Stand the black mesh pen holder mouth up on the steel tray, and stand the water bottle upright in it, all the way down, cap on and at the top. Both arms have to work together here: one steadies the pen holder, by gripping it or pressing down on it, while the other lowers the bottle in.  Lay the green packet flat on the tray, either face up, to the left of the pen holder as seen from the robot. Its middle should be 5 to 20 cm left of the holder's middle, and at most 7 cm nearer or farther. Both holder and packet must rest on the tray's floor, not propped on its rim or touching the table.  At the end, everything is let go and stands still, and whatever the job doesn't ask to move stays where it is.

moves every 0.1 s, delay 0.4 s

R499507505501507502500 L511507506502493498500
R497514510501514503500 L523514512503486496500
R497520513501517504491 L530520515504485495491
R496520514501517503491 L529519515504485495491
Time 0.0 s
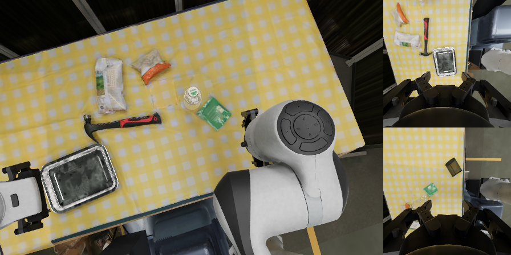C583 R539664261502600501525501403085e565580145 L415661231498600504526505403085e446581113

R497517513501516504489 L527516515504484495489
R497517512501516504500 L528517514503484495500
R497518513501516504491 L528518515503484494491
R496518512501516504500 L527518515503485493500
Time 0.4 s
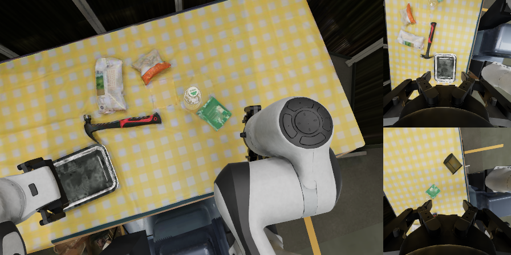C583 R538670265497600503501503400076e563579148 L425668237503599510546507412076e446581115

R496518512500517504492 L527517515502485493492
R497517513500517504500 L528517515502484494500
R497518513499516504493 L528518515502484494492
R496518513499516505500 L528518514502485493500
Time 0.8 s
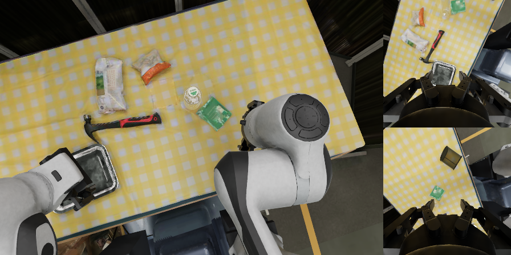C583 R537676269493600505480504402069e560577154 L435674242508599515564506424069e446579118

R497517513500516505492 L528518515502485492493
R496517513500516504500 L528517516502485493500
R496518512499516504492 L528518515501485493493
R496518512498516505500 L528517514501485492495
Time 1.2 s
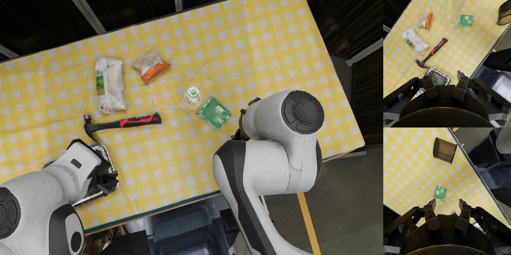C583 R536684274488599507455501410060e558575161 L446680247513597520581501441060e446577125

R497517514499516505492 L528517515501485491492
R497517514499516505500 L528517515501485492495
R496517513498516505493 L528517515500486492493
R496518513498516505500 L528517515500486491500
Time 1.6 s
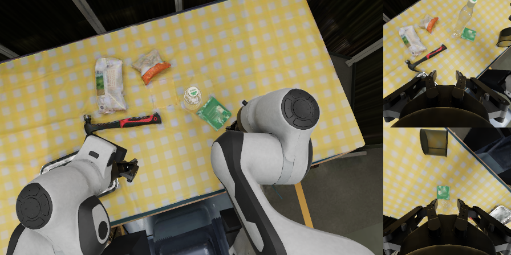C583 R535691279483598509435496424051e557573170 L458688253519595526592493461052e445575134

R495516514498516505488 L528517515500486490486
R495517513498515506491 L528518515500486491489
R495517513497515506491 L529517515500486491492
R497518514497516506500 L528516516500485490500
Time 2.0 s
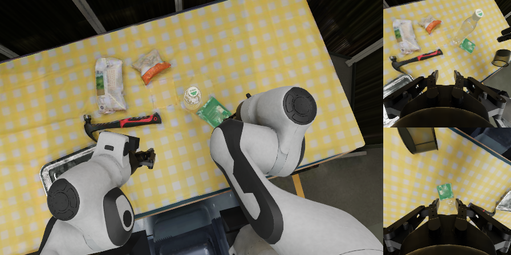C583 R534699285478597511417488445041e556573182 L470695260525592531597479484041e445573149

R496518514497516505500 L528517515500486490500
R495517514497515506500 L528517515500487490500
R495517513497515506500 L528517516499487490500
R496517514497516506500 L527517517499487490500
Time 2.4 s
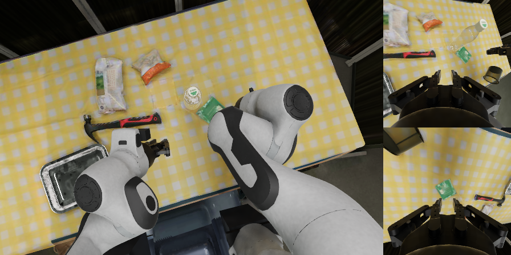C583 R533705289474596513409480464030e555574191 L481701265529589536595468503030e445574162

R497518513496516506500 L527517516499487490500
R495518513496515506500 L527518516499486489500
R496517514496515506500 L527519516498487489500
R497518513496515506500 L526520515498488489500
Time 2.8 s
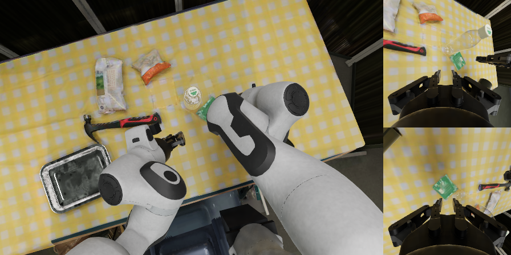C583 R531713294469594515405470491030e553576202 L493709271535584542585453524030e449580179

R498510508498508504500 L513512509499493494500
R498509508499507503500 L512511507499494495500
R497508508498509504500 L512510508498492493500
R497513508497509504500 L516515509499493493500
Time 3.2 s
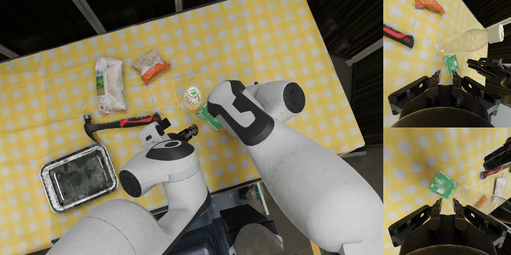C583 R530720298465592517408462512030e552579211 L503716276540580546571442539030e453585189

R500509506498505502500 L509511505499496497500
R499504505499504502500 L505507504499497498500
R498503504499505502500 L505506504499496497500
R498506503498505502500 L506510504499496496500
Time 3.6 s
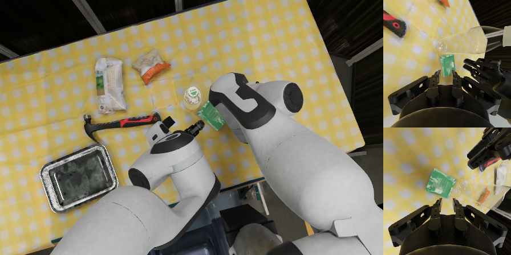C583 R529725302461590518413458527030e551582216 L510722280543576549559436548030e457590194

R499507504499504502500 L506510503500497497500
R499505505499503502500 L504506503500497497500e511504499
R500504504499503501500 L504505503500497498500e512503498
R499504503499503501500 L506507501499498498500
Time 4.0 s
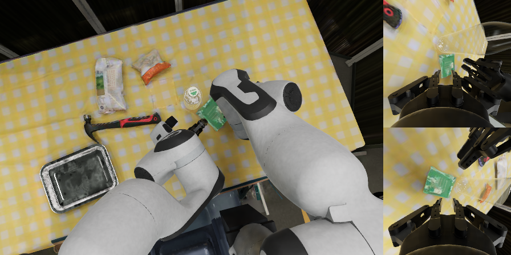C583 R529727303460590519416456533030e551584219 L512725281543575550554434552030e460592196

R499504503499503501500 L505507502499498497500
R499503502 L501504504
R500502502 L500502501
hold
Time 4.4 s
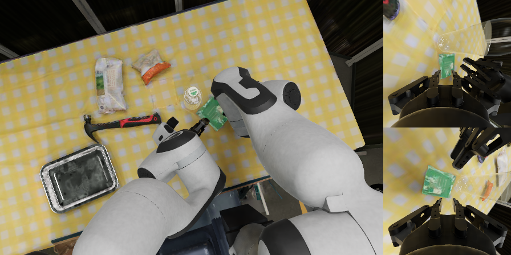C583 R529728304460589519419455538030e551585221 L515727282544574551550433554030e463594197

hold
hold
hold
R500508501 L500504502
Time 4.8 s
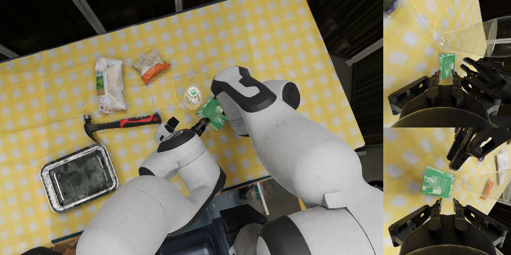C583 R528729304459589519420455539030e551585222 L515728282545573551548432555030e463595198

R500515500 L501508503
R500520500 L502510504
R500518501500501501500 L502510504
R500510501 L503509504e511506501
R500506500 L503509504e513507500
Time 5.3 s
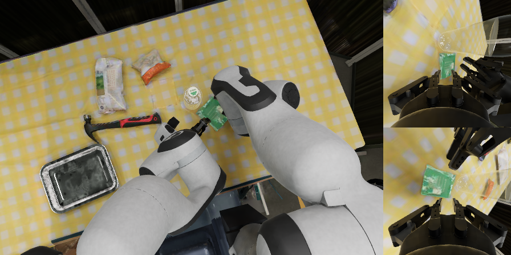C583 R528731304459589519420455539030e551586224 L515729283545573551548432555030e464595198

R500503500 L504509503500501500500
R500504500 L503509503
R501503500 L503505507
R501503500 L506502508
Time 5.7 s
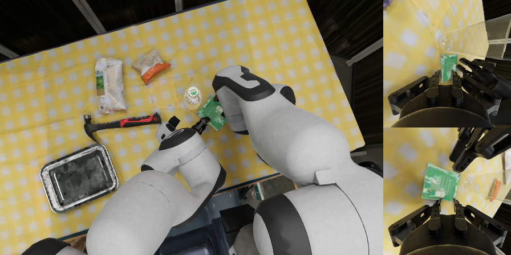C583 R529737304459589520421454540030e551590229 L515733284545573551548432555030e466598200

R501503500 L507499507
R500502500 L505500505e508504498
L504493504e506499495
R500500500 L505486504
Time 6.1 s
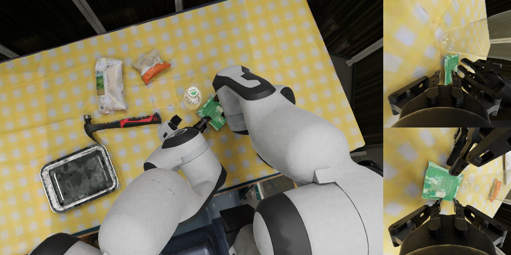C583 R528738304459589520421454540030e551590229 L517735286545573551548432555030e469600201

L504487503
L503488505500500500494
R500499499 L504493504499500500494
L505491505
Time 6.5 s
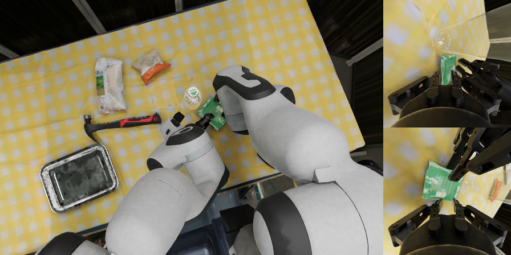C583 R529738304459589520421454540030e551590229 L519733288545573551549432555030e470601201

R499498499 L506491506500501500492
R499498499 L504495504500501500492
R500497499 L504496504500500499494
R500497499 L503498503
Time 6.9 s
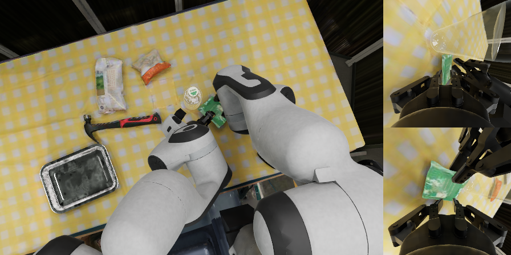C583 R529738305459589520421454540030e551590229 L520729290545573551549432555024e469600200

R500497499 L503499502500500500492
R500497499 L503499502500500500492
R500497499 L502500501500500500487
R500497499 L500502499500500500493
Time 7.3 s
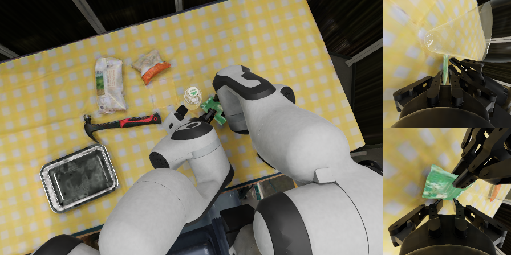C583 R529737304459589520421454540030e551590229 L521727291545573551549432555016e469600200

R500498499 L499503498499500500494
hold
hold
hold
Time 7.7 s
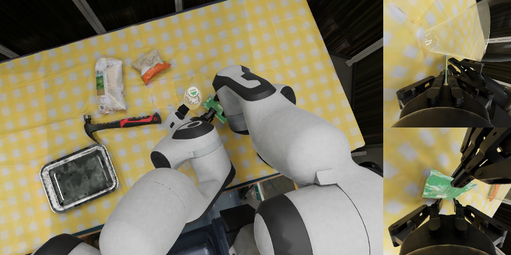C583 R529737305459589520421454540030e551590228 L522727292545573551549432555004e469600200

hold
hold
hold
hold
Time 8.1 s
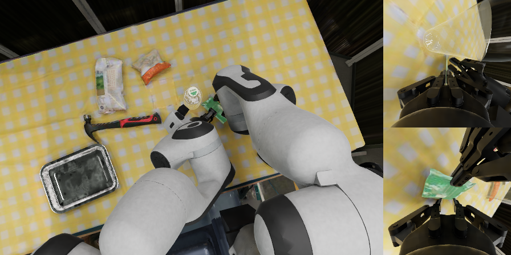C583 R528736305459589520421454540030e551589228 L522727292545573551549432555003e469600200

hold
R500485500
R500472500
R507466493500502497508 L509492493
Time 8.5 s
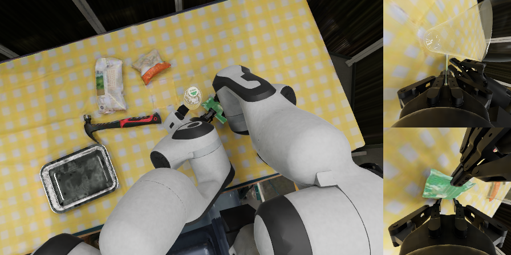C583 R529736304459589520421454540030e551588226 L522728291545573551549432555003e469600200

R515474486498503495508 L518484485
R522485479497503493513 L522477479
R523486481497503494507 L519474480501501501497
R523487480497504494513 L495480484500505503497
R523489479497504494508 L479484484499510505497
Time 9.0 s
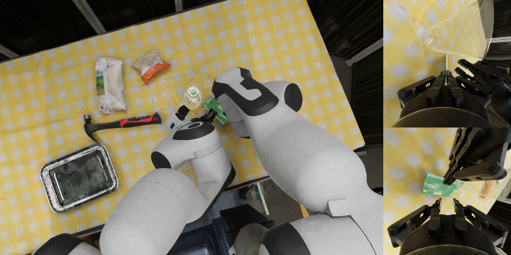C583 R530726302461590520420456542035e552583219 L524727290545574550549432555003e469599199

R523489480498504494514 L469487483498512505497
R524489480498504494508 L471489481498511504497
R523488479498504494514 L475494476498512504497e479482483
R524488479498503493508 L475494476498512504497e483482479
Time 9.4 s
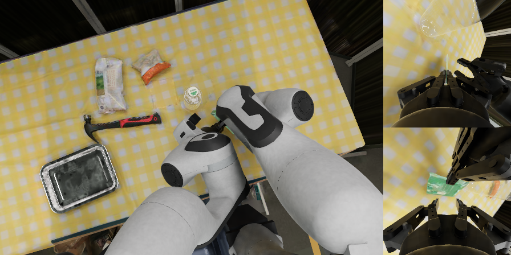C583 R539721293470594516419466548050e553578208 L528720281545576547554435553003e468594194

R524488480498503493520 L474494477498512503497
R525489480498504494514 L473495478498512504497
R524488480498504494513 L473496479498512503497
R524488480498504494500 L474495477498512503497
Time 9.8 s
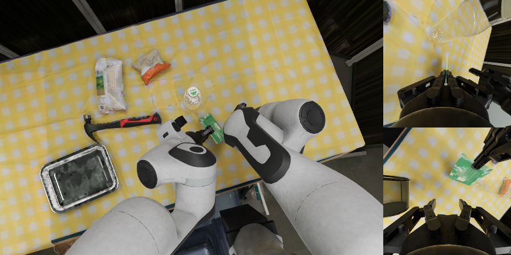C583 R549717283479597514419475554066e556575197 L516717273547580537567441544003e457587191

R523488480498504493500 L474494478499512502497
R523489481499504494500 L473495479498512503497
R521493483499503494500 L473496479498512503497
R518496485499502495500e479502484 L473495479498512502497
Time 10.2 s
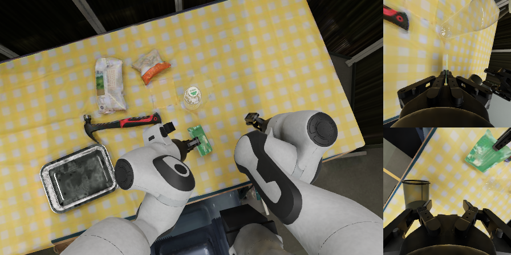C583 R560713272489599511421485560085e558573182 L504717263548584524578446531003e450581182

R515499489499502496500e477502492 L473495478499512501497
R513499492500502497500 L472495479499513501497
R510501495500501497500 L472496480498513501497
R508503496500501497500 L472495481498512501497
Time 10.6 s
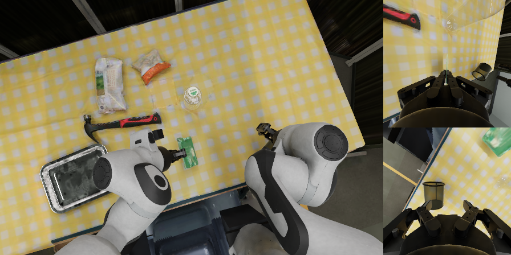C583 R567710265496600508423492563085e556573173 L494716255548587514584450520003e447578175

R506504499e487501506 L471495482499512501497
R505504500501501498500e486501507 L471495483499513500497
R505504501 L469496486498513499497
R504503500 L468496489498513499497
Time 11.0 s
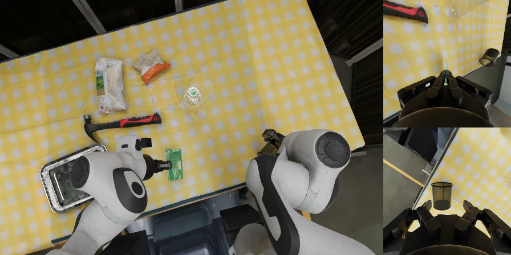C583 R572711260501600506424497565085e550573171 L481716245548588501588452504003e442575168

R505503500500501499500 L467496491499512499497
R505503501e489501508 L468495493499512499497
R505504501500501498500e486501509 L467495496499513499497
R504504502 L467495498498513499497
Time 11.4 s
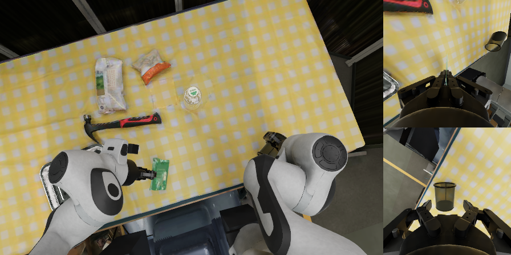C583 R573713258503600507425498566085e546574172 L470715239547588490587452490003e439574165

R502501503 L467496501498512498497
R501500503 L467497501498512497497
R501499504e491502503 L466497502498512497497
R501499504e489502503 L467497502498513497497
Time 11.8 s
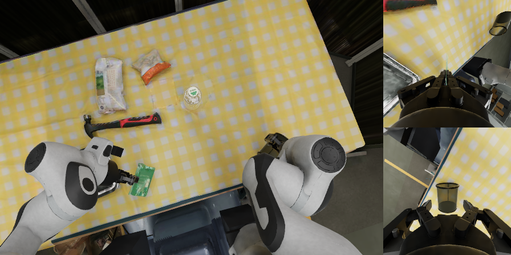C583 R575715257505600505426500567085e544574174 L456715236545587480584451475003e436574166

R502498504 L467496503498513497497
R501497504 L467496502498512497497
R500499502 L466496502497512496497
L467496501497512496497
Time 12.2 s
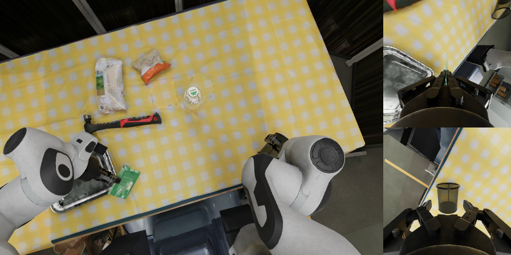C583 R575716257505600506426500567085e543574175 L441714235542584467575447461003e432576173

Re488503502 L467497503498512496497
Re487503502 L467496502498512496497
L467496501497511495497
L466497502497511495497
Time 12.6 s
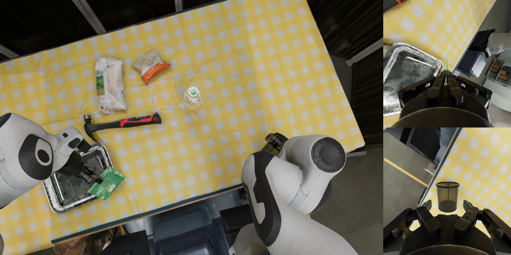C583 R575715257505600506426500567085e541574175 L428714235540581457566442452003e428579179

L466499503498511494497
L468500502497512494497
Re490502502 L481499502498507497497
Re489503502 L484501502499505497497
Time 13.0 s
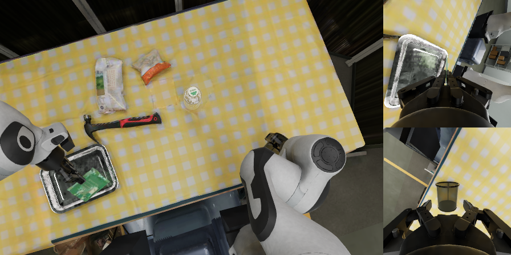C583 R575715258505600506426500567085e538575176 L412713235536576446552436444003e424584188

L485502500499506496497
L480503500498507496497
L487502502499504498497
L494501501500503498497
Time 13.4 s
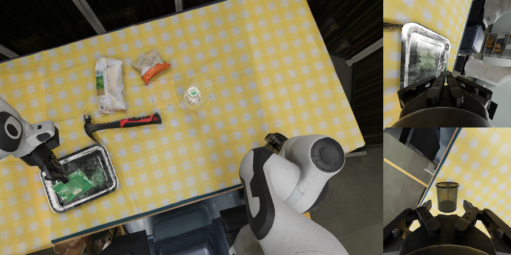C583 R575715257505600506426500567085e537575176 L403715235533572439541431440003e419589195

L494501500500503498497
L492504500500503498497
Re491503500 L493504501500503498497
Re490503500 L495502501500503498497
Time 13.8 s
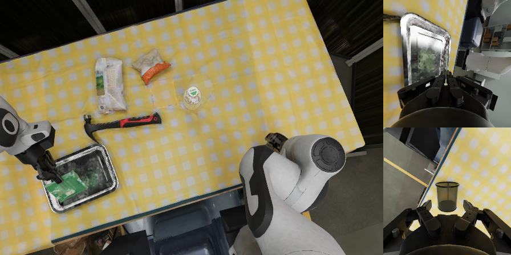C583 R575715258505600506426500567085e536575176 L397717235531569435534428440003e417592198

L495501501500503498497
L494502501500502498497
L494501500500502498497
L497499501
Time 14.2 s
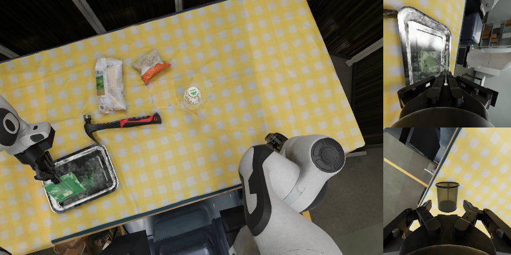C583 R575715257505600506426500567085e535576177 L394719234530568433530427439003e416594200

L500497502
L501497502
L501497502
L500497501
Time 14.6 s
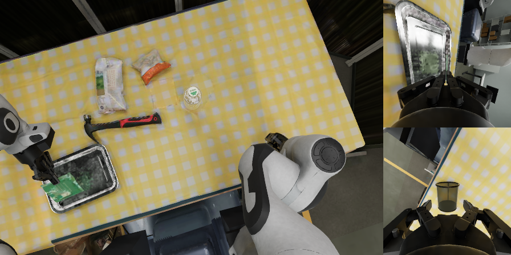C583 R575715257505600506426500567085e534576177 L392721233530567432527425439003e415595201

hold
hold
hold
hold
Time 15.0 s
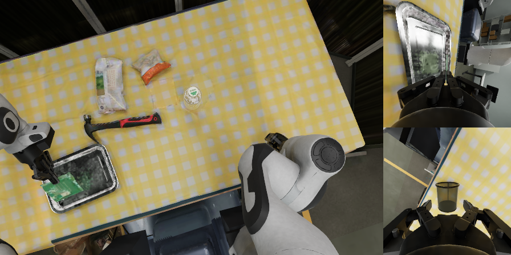C583 R575715257505600506426500567085e534576177 L392720234529567432526426439003e415595202

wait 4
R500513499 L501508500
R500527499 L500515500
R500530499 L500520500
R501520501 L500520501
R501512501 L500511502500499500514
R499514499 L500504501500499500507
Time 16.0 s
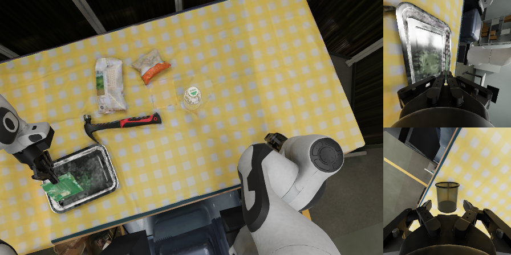C583 R575718257505600506426500567085e536576179 L392721234530567432526426438003e415596202

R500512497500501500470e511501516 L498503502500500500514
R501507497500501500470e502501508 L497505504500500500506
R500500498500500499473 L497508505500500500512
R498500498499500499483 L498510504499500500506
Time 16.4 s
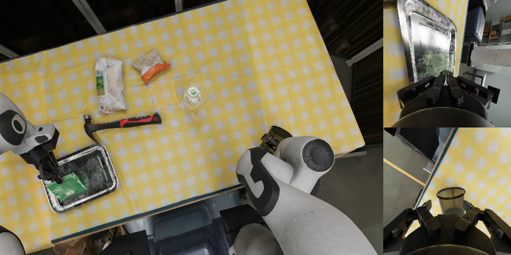C583 R575727258505600507426500567085e546574192 L392728234530567432527426439012e414599205

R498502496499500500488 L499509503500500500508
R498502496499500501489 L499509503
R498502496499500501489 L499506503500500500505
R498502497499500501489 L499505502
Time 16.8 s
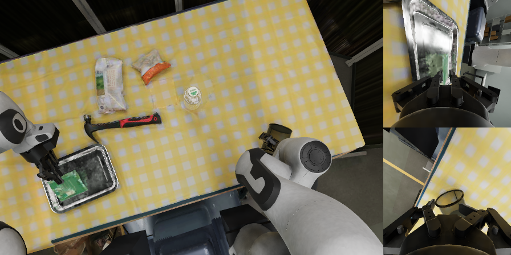C583 R575728258506600508426499568067e548575195 L392730235530567432527426439022e414600206

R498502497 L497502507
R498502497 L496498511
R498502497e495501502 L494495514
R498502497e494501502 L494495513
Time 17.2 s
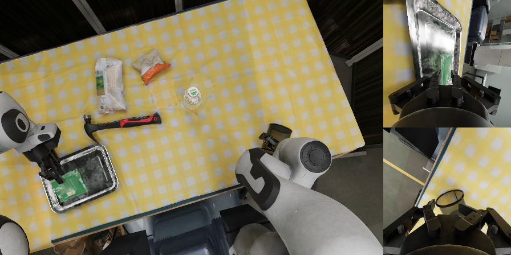C583 R575728258506600508426499568066e547575195 L391733236530567432527426439031e413603208

R498502497 L496494509
R498502497 L497492506
R498502497 L499491504
R498502497 L498492504
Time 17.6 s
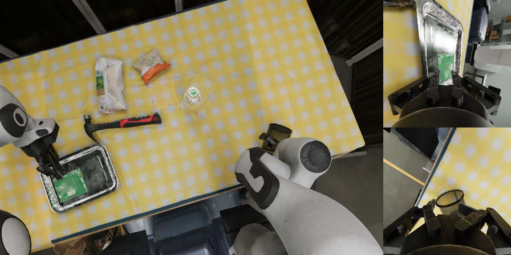C583 R575728258506600508426499568066e546575195 L389731240530567432527426438031e413604209

R498502497 L498493503
R498502497 L498494503
R498502497 L499493502
R498502497 L499494502
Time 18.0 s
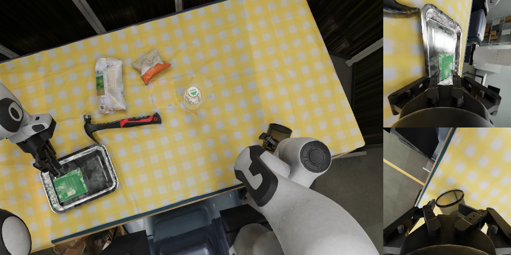C583 R575728258506600508426499568065e546575195 L389728242530567432527426439031e413604209

R498502497 L499496501
R498502497e496501501
R498502497e496501501
R498502497
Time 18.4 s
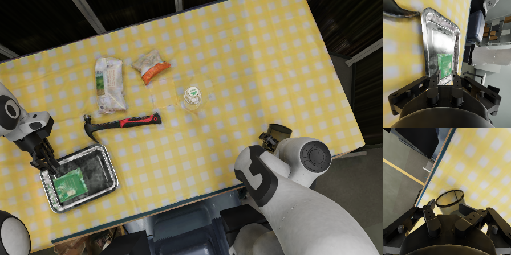C583 R575728258506600508426499568065e545575195 L388726243530567432527426439031e413604209

R498502497
R498502497
R498502497
R498502497
